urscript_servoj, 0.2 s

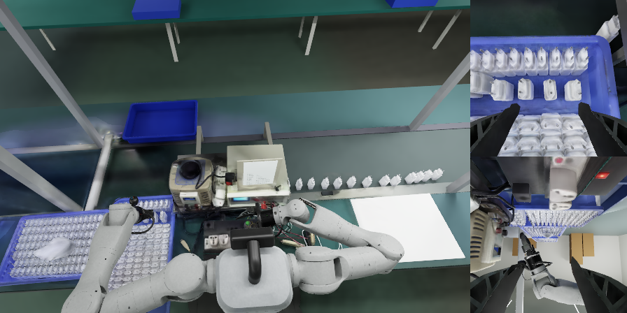R joints -65 -17 44 -138 -129 -17 -34, 226 28 265, 0 93 -38, -100 0 0, 55. L joints 6 18 7 -112 -93 53 5, 343 473 171, 42 -1 -91, -1 -100 0, 67. Camera -143 47 1303, 57 -2 -82, -6 -100 -2
servoj([-1.1421, -0.2941, 0.7619, -2.4122, -2.2535, -0.2898, -0.5910]) # right
rq_move(85) # right
servoj([0.1041, 0.3156, 0.1291, -1.9469, -1.6153, 0.9180, 0.0941]) # left
rq_move(46) # left

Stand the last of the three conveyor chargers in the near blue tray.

rq_move(84) # right
servoj([0.2010, 0.3737, 0.0438, -1.9809, -1.6152, 0.9113, 0.0648]) # left
rq_move(7) # left
